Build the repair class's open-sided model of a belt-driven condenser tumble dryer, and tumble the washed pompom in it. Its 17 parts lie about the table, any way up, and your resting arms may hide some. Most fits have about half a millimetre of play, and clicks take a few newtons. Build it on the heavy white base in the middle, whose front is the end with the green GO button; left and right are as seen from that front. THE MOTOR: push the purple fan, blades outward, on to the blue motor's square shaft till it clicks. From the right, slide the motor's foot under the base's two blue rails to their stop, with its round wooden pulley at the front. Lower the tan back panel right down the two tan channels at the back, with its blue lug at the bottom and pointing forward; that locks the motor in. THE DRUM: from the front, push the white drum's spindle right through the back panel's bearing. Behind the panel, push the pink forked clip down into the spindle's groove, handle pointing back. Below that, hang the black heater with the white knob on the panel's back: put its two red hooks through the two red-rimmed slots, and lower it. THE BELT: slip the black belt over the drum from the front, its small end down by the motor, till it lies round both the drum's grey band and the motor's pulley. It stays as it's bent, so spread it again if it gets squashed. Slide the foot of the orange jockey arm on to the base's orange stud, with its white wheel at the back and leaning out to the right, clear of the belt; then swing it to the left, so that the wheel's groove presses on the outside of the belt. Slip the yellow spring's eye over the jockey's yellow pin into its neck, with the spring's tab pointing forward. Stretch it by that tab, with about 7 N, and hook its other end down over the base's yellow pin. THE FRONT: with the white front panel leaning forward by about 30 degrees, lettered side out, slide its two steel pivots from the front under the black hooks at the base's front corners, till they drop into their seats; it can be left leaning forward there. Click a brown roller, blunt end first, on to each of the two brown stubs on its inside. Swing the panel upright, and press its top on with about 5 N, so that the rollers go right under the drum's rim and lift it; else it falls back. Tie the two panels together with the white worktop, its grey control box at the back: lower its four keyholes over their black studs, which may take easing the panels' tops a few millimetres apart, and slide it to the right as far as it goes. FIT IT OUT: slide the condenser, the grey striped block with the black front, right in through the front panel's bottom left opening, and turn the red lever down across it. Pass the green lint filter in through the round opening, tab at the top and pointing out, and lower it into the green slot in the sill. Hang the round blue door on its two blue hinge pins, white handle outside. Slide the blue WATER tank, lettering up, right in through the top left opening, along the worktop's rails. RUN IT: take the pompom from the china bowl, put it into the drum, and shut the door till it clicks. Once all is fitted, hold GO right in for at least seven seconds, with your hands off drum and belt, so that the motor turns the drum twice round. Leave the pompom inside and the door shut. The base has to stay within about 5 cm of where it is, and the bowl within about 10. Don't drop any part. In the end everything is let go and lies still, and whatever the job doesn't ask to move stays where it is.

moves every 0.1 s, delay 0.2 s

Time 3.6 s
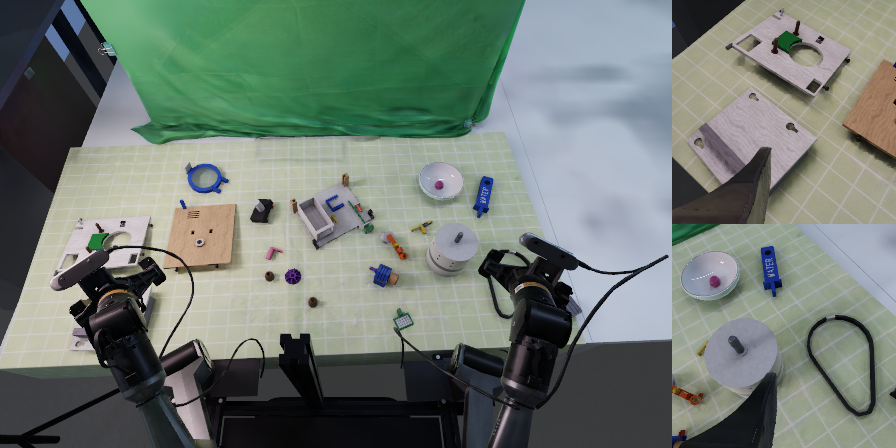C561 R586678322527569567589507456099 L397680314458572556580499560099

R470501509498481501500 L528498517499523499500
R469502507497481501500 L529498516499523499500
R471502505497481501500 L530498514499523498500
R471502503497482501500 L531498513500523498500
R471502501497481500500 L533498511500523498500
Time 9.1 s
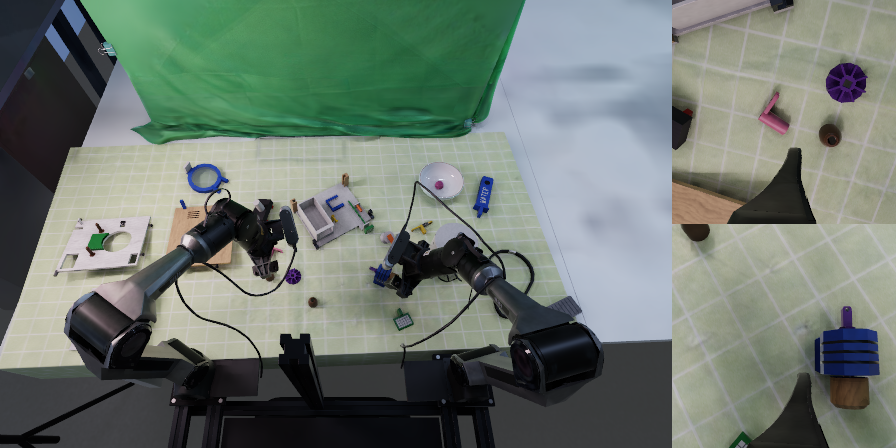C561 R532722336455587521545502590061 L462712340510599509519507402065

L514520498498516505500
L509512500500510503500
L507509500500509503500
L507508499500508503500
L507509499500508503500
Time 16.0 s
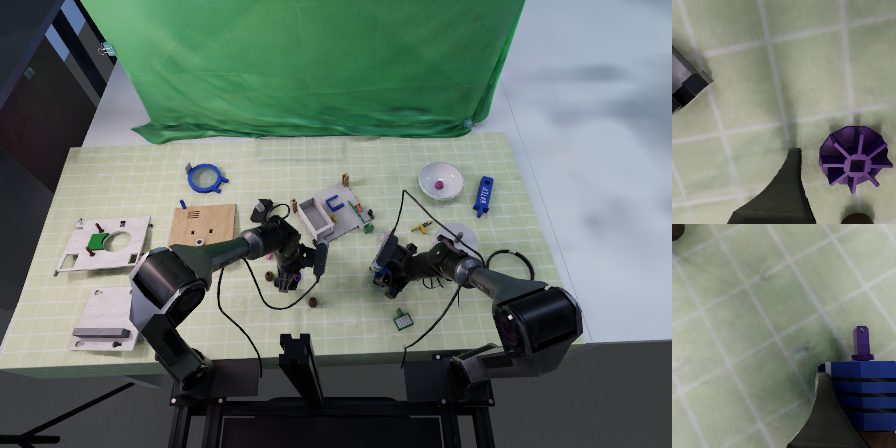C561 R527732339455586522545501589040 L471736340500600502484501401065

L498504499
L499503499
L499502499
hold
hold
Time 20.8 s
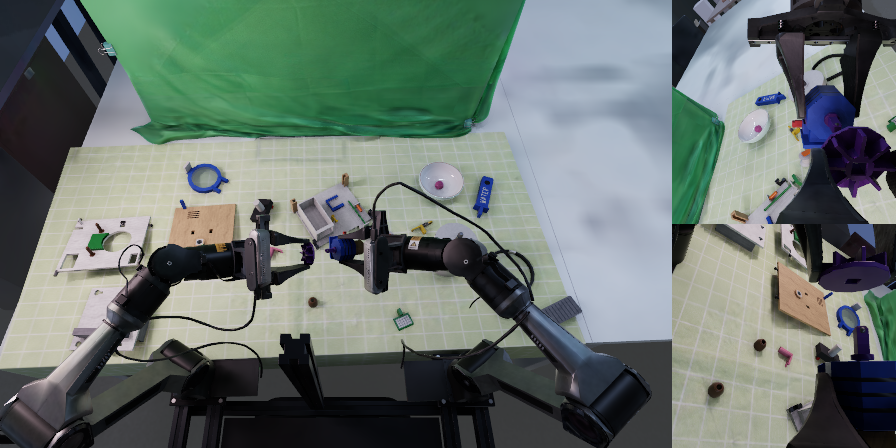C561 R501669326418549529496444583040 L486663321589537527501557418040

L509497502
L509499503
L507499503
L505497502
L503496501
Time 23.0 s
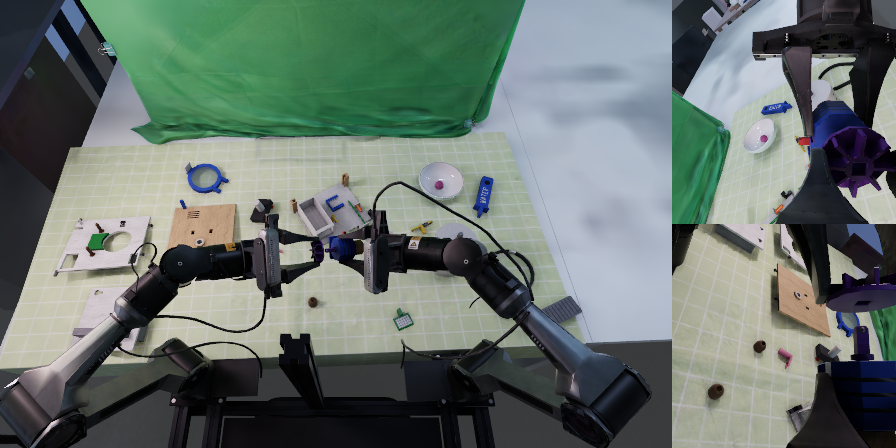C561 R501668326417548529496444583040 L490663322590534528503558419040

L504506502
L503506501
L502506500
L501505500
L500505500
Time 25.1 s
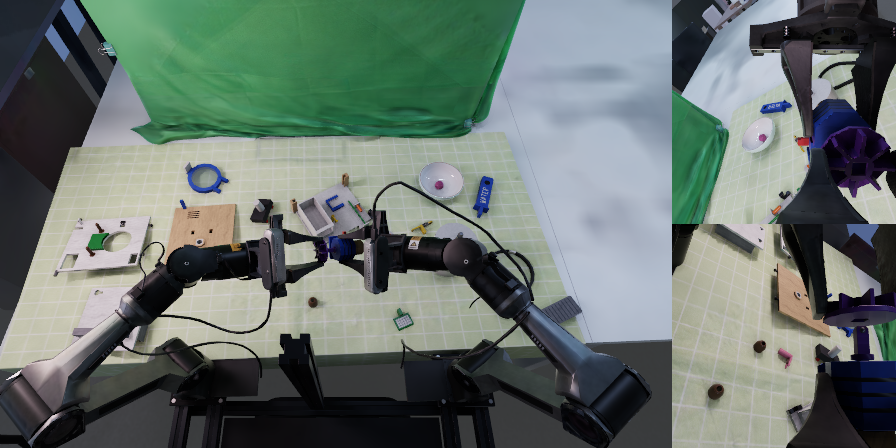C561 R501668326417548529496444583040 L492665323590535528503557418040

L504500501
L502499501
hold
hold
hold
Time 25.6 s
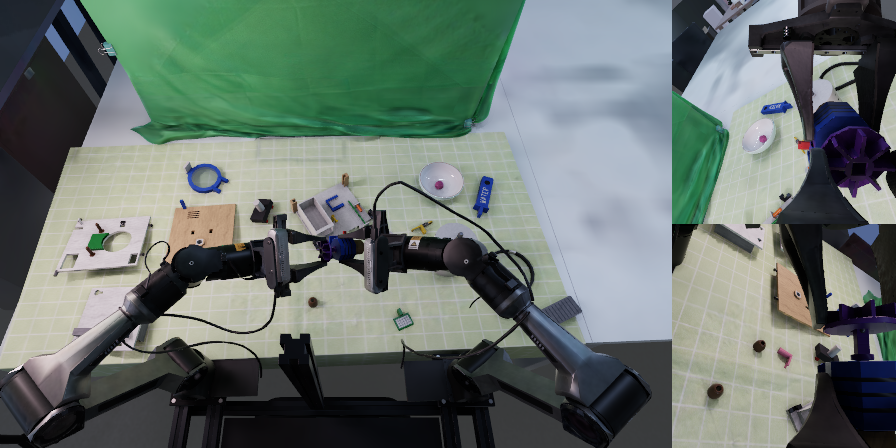C561 R501668326418548529497444583040 L493665323590534528504557418040

hold
L504501501
L506502502
L507502502
L508502501
L507502502
L507501503
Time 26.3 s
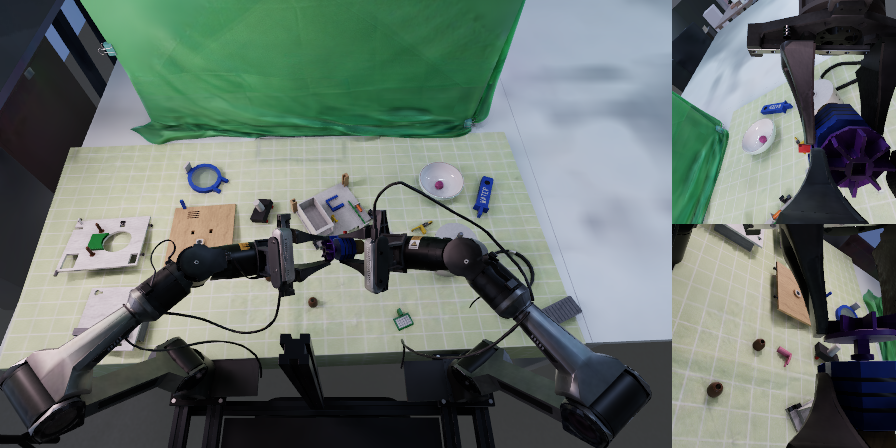C561 R501669327418549529496444583040 L495666324590535528504557418040

L505500502
L502499501
hold
hold
hold
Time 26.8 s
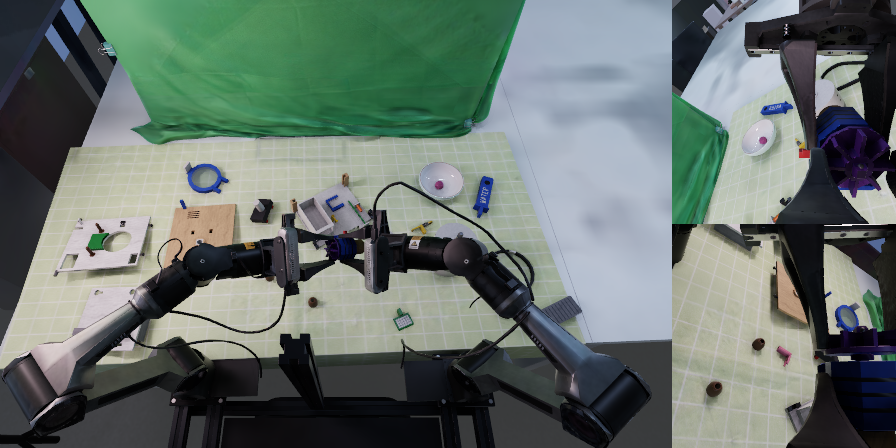C561 R501669327418549530496443582040 L496666325589534529504558419040

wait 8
L501500500499500500514
L501500500499500500509
L501499499
R502501502 L499497500
R502501502 L498496500
R502501502 L498496500
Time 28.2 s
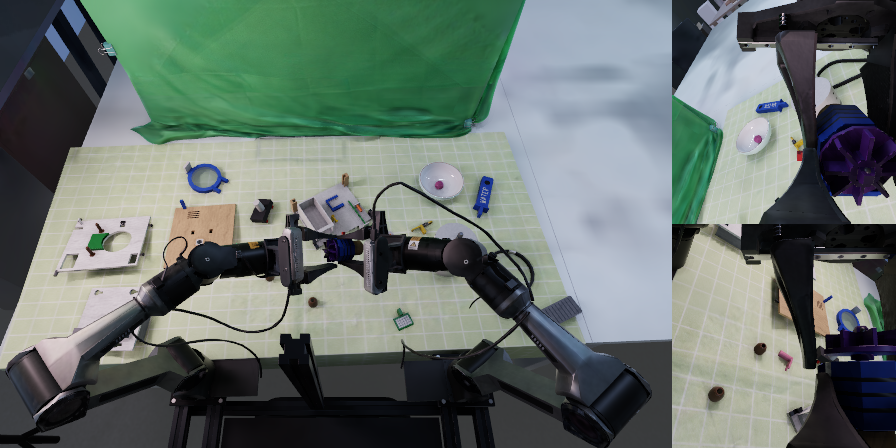C561 R500668326417548528496444583040 L498668325589536527502556417049

R502501501 L498497500
L498497500
L499498500
L492497498
L486495496
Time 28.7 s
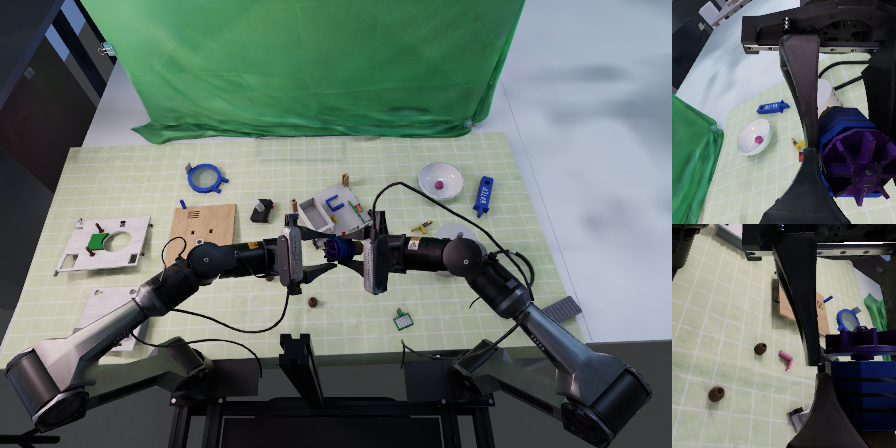C561 R500668326417548528496444583040 L497667325589536528503556417049

L484495494
L489499495
L491501495
L492502495
L492502495
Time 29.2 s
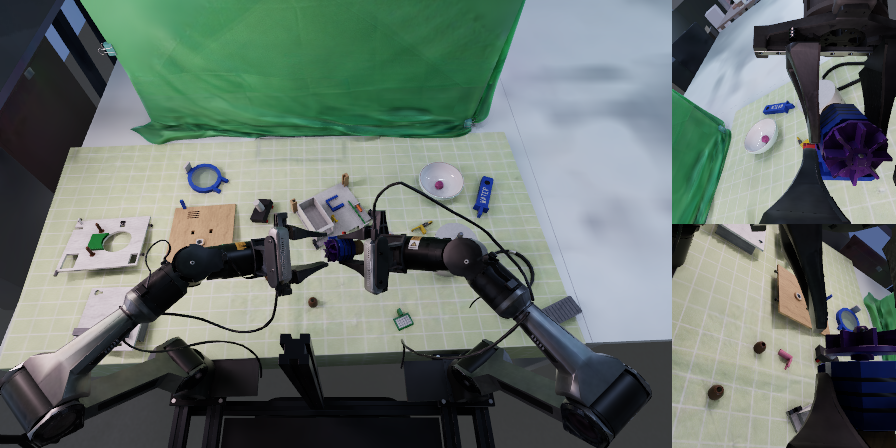C561 R501668326417548529496444583040 L493664324589534529504558418049

L492502495
L492502495
L492502494
L494502495
L496504496
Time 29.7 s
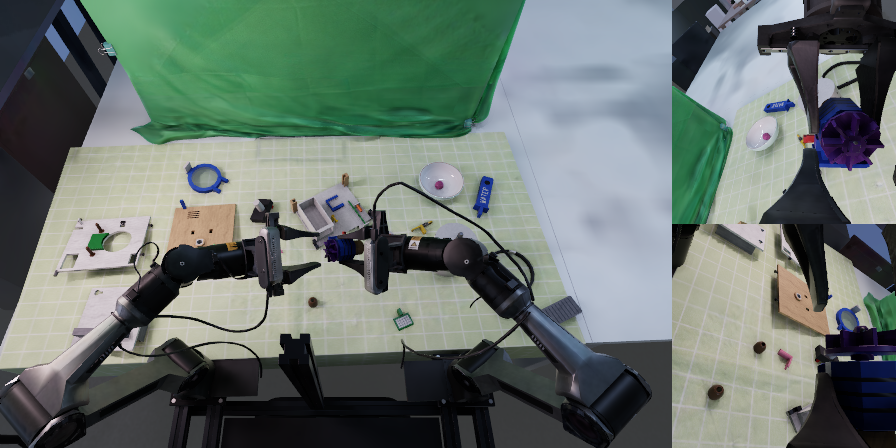C561 R501668326417548529496444583040 L489663323589534529504558419049

L498504497
L499504497
L500504497
L500504497
L500505498
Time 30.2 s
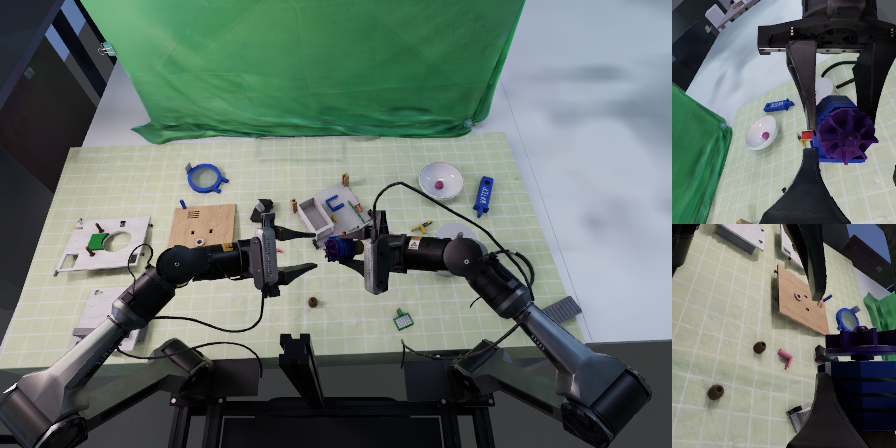C561 R501668326417548529496444583040 L488662322589534529504558418049

L500504498
L500503499
L500503499
L500503500
L500502500
hold
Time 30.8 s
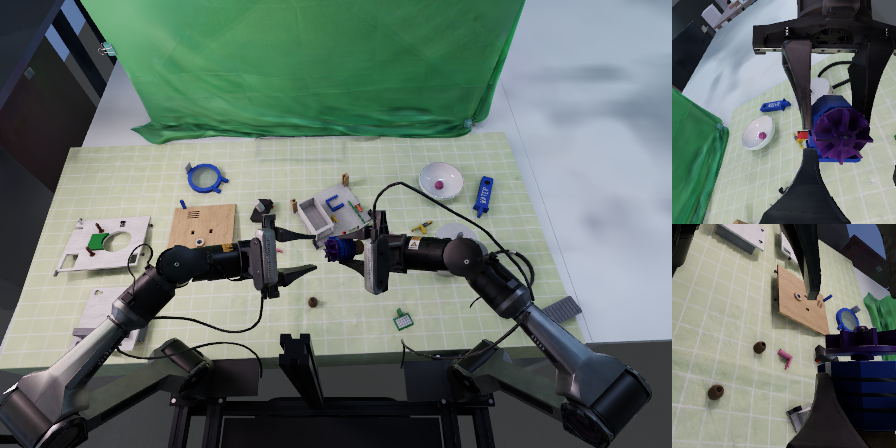C561 R501668326417548529496444583040 L488663322589535528503557418049

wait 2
R499502506498502499490 L498499499
R498503512495504498490 L495497498
R496507526490509497490 L487497498497497501500
R493510537485513497490 L481498498494494503500
R495508529488510498490 L485499498495495502500
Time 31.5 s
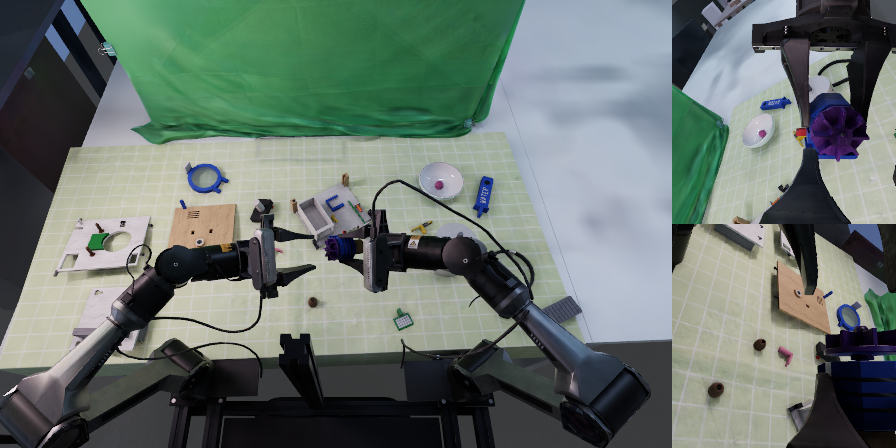C561 R500669329419551530498447585040 L487663322589536529504556417049

R495509531488511498490 L486501502492493503500
R495511535487512497490 L484503506489490503500
R496509529489510498490 L487502505491491502500
R497512531488512498490 L487502506490490503500
R497514534488513498490 L485502507489488503500
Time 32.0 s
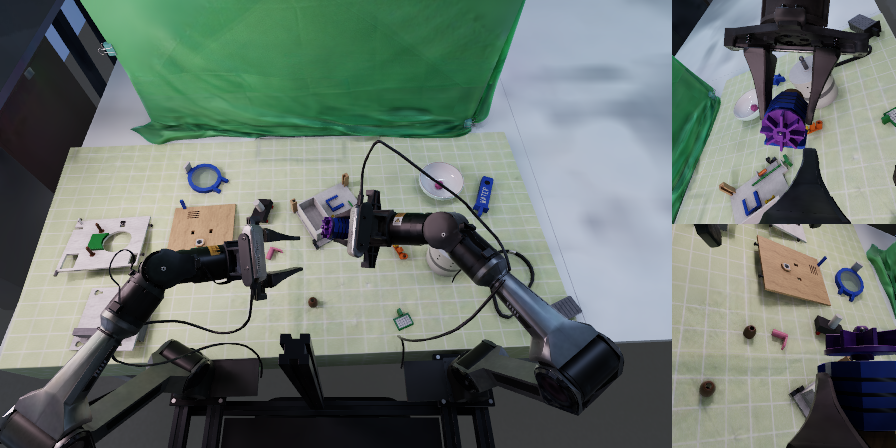C561 R499673342427560533511462592040 L480666322584544532510545411049

R497511529489511498490 L487501507491489502500
R498514531489512498490 L486502507492488502500
R498517535489514498490 L485502508491487502500
R499514530491512499490 L487500508493489501500
R500516532491513498490 L486499509492487501500
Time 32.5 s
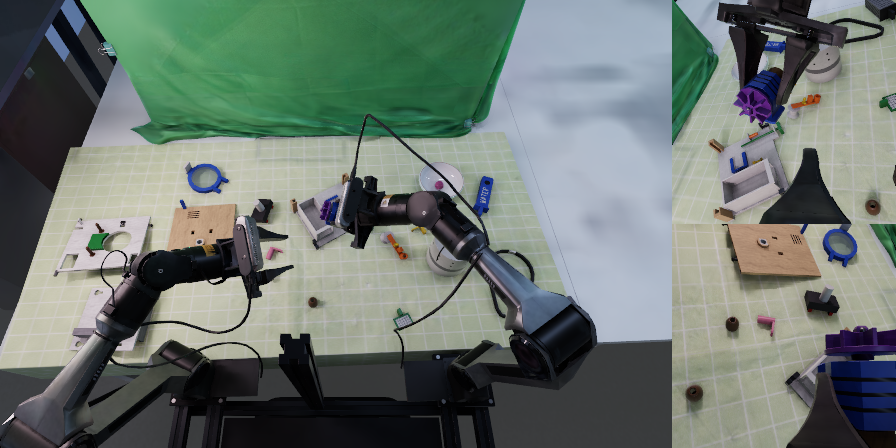C561 R498679354434567534524476594040 L475669324576553537522533408049

R500518536491515498490 L484500509492486501500
R500515531492513499490 L486499508493487501500
R502518532492514499490 L485499509494487500500
R502520536492515499490 L484498510493485500500
R502517532493514499490 L486497509495487500500
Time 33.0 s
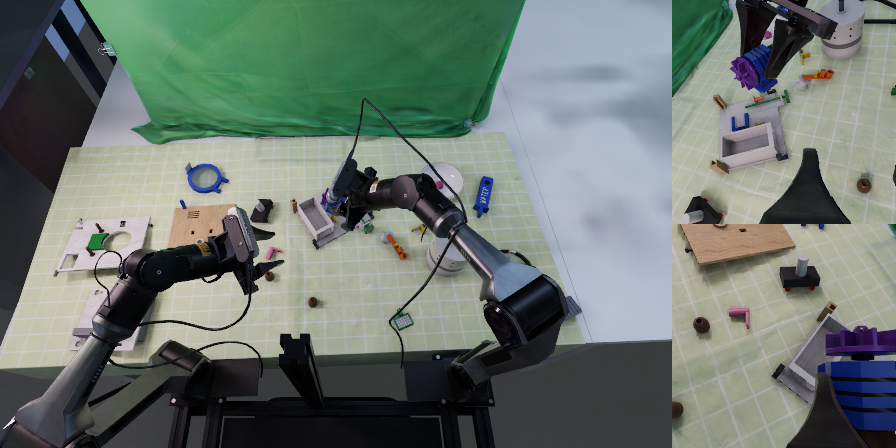C561 R499687365443574536540486591040 L469671327568560542537522410049

R504520533493515499490 L485497509495486500500
R504522535493516499490 L483497510495485500500
R504519532494514499490 L484496509496486499500
R505522532494515499490 L483495510496485499500
R506524533494515499490 L483495510496484498500
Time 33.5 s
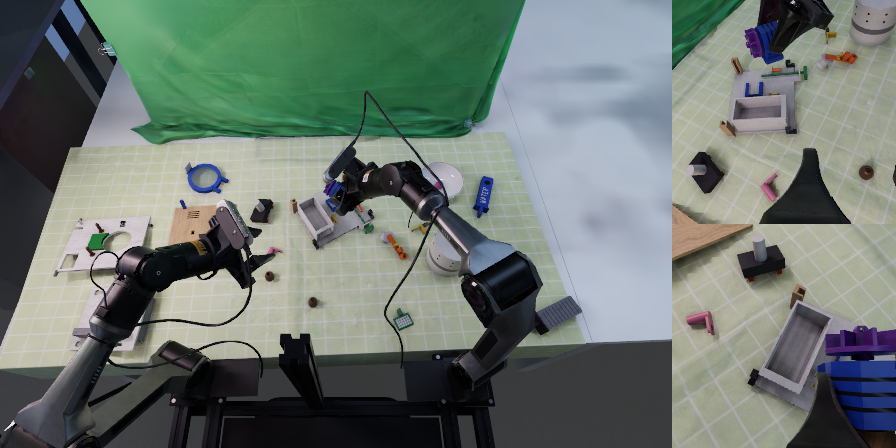C561 R500696378453580538558495582040 L463672330558565548554513417049

R506522531495514499490 L484494510497485498500
R508525531495515499490 L483494510497485498500
R509527532496516499490 L482493510497485498500
R508526530496515499490 L483493509498485498500
R508527529497515499490 L482493509498484498500
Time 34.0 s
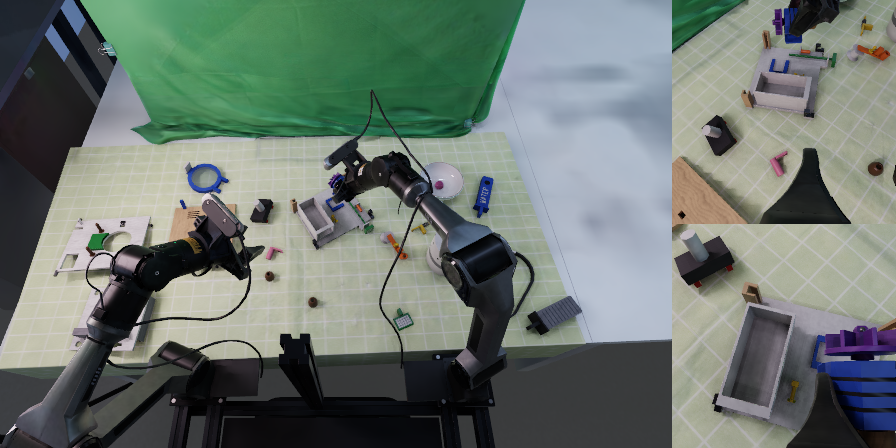C561 R503707389463584539573501569040 L457673333549568554570506428049

R507526527498513499490 L482492510499484498500
R506522525499512500490 L483491509499485498500
R504520519500508500490 L482491510500484497500
R502516514501506500490 L482491509500484497500
R501513511502503500490 L483491509501485497500
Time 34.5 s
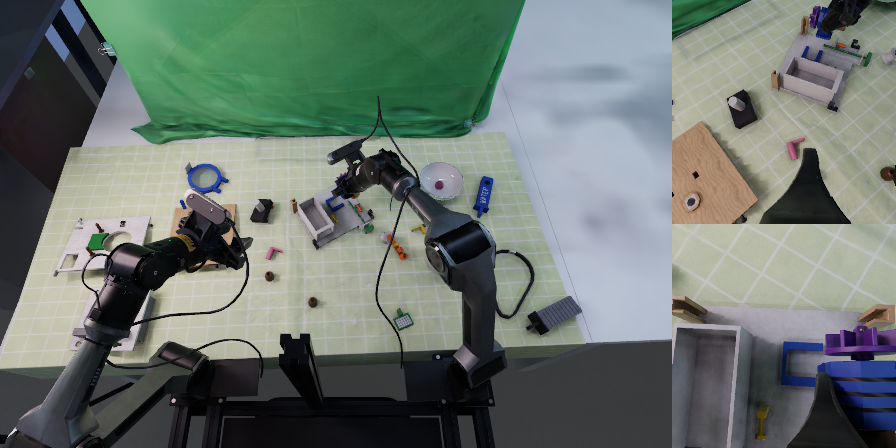C561 R506719397472588539584503555040 L450672336539571559583501444049

R500508509502502501490 L488490507501490498500
R499508507 L490490506502492498500
R499509505 L491490505502492498500
R499511504 L490491506502491498500
R500512503 L489490506502491499500
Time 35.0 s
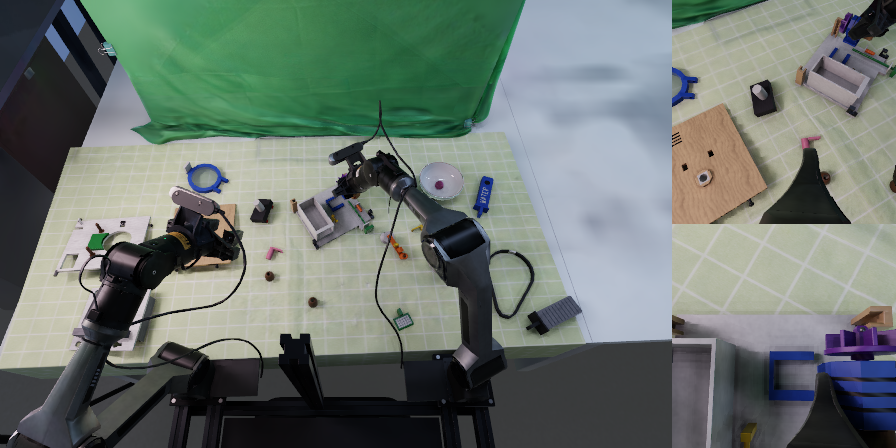C561 R507722399473587540585502553040 L445672338532571563590498457049

R499512503 L490490506503492499500
R499511503 L491490505503493498500
R499508503 L494491504503495499500
R499505502 L497492504503497499500
R499504502 L498492503503498499500
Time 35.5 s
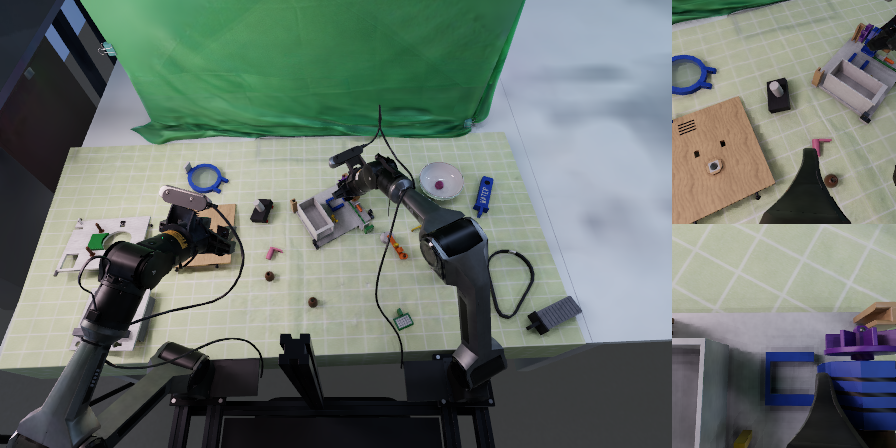C561 R507725399473587540585502552040 L442671339526571565594496467049

R499503502 L499492503503499500500
R499503502 L499492502
R499503502 L499492502
R499502502 L500493502
R499502501 L501495501
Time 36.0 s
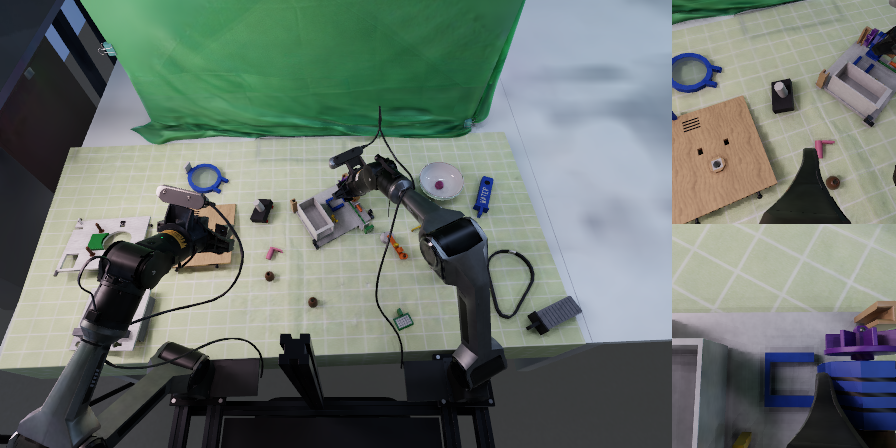C561 R507726400473587541585502552040 L441670340524571567595497469049

L501497501
hold
hold
hold
R500503501
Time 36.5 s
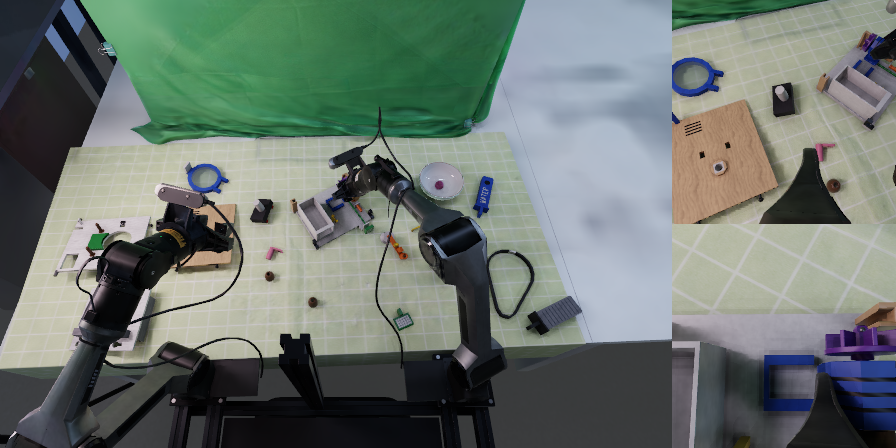C561 R507727400473587541585502552040 L441669340525570567595497469049

R500507503502500500490
R500508502
R500508501
R499507500
R498505499
R496502498
R493501496
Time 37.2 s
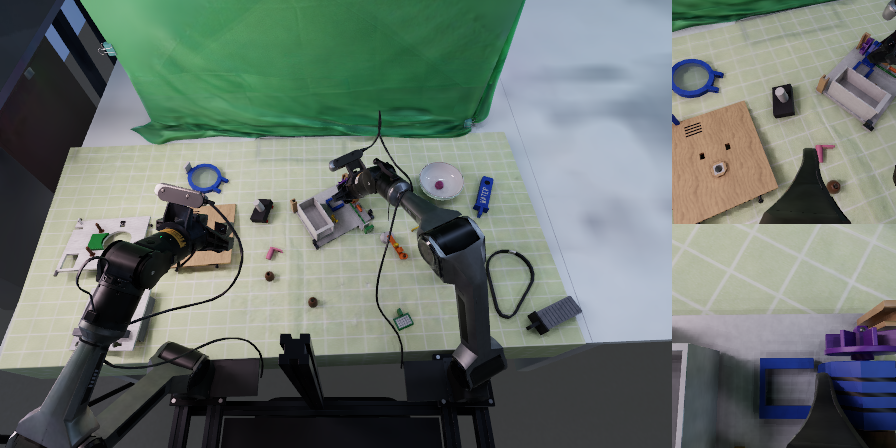C561 R507729401473586543586501552040 L441669340525570568595497469049

R492500494
R491500494
R493500495
R495501495
R495500496
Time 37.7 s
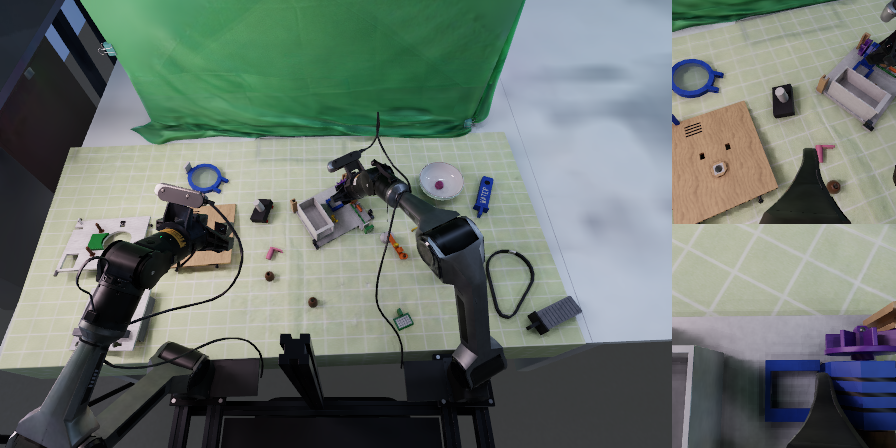C561 R506730400473586543586501552040 L441669340525570568595497469049

R495500496
R495500496
R495500495
R496500496
R496500496
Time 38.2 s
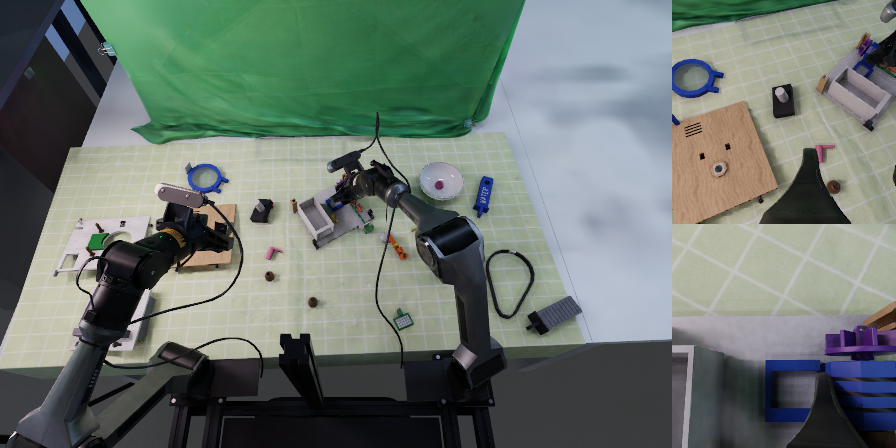C561 R506730400473586543586500552040 L441669340525570568595497469049

R496501496
R497500497
R498500498
R498500499
R498500499
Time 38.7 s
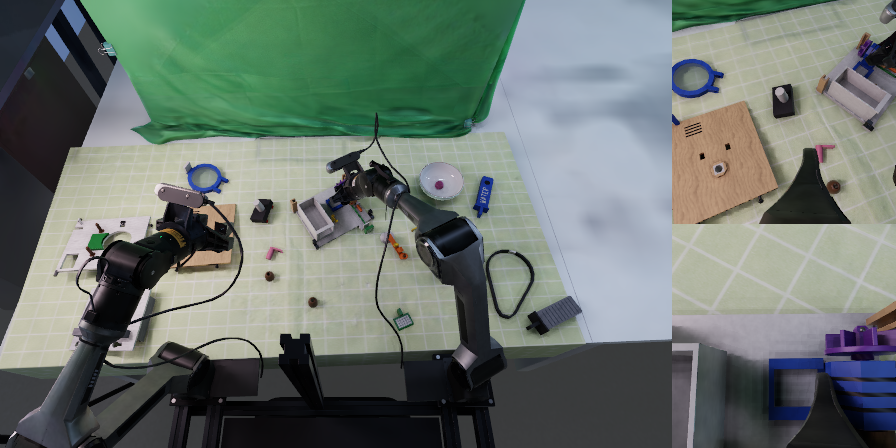C561 R505730400473586543586500552040 L441669340525570568595497469049

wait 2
R500500500
R502501501
R503501501
R504501502
R505501502
R507501503499501500490
R507503503
R508504503
R508502503
R507500504
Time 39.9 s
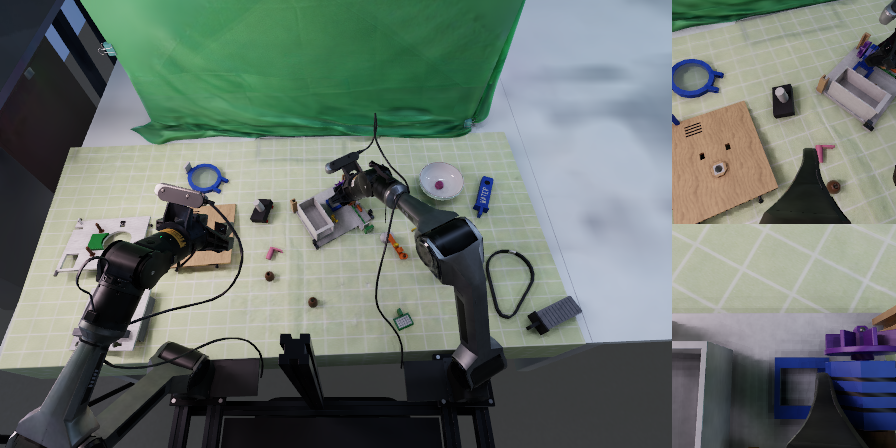C561 R504730399473586543585501553040 L441669340525570568595497469049

R507499504
R507497504
R508497504
R509498504
R510500504
R510501504
R510503504
R510505503
R509504504
R508504505
R508503506
